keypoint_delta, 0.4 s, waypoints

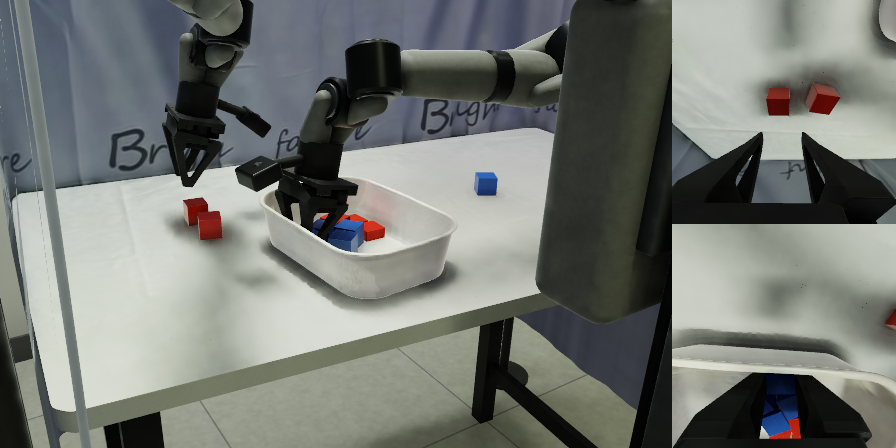R -41 363 800, -18 97 -15, -63 1 78, 29. L -219 311 924, -22 97 -8, 40 1 -91, 47. Camera 390, 0 39 92, 100 0 0

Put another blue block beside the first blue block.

R501488502492501510507501492 L492475480503500492498502499
